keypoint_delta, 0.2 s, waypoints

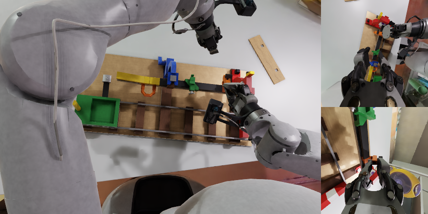R 315 740 253, -24 57 79, 5 -80 60, 13. L 223 613 319, 51 86 -10, 20 -23 -95, 22. Camera 868, 13 96 24, 99 -14 0

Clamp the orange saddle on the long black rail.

R499502497499490508497511492 L500500500499501504501499496
